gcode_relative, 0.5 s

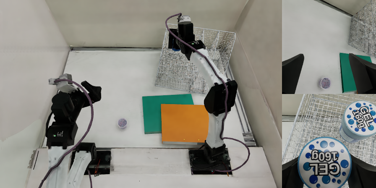R 571 -160 262, 89 3 -46, 3 -100 1, 65. L 232 269 299, 96 -12 -25, 2 -88 48, 88. Camera -170 42 953, 51 0 -86, -1 -100 -1

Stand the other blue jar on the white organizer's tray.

T1 G91 G1 X0.1 Y-0.3 Z-13.6 A-0.1 B-0.4 C0.0 S46.4
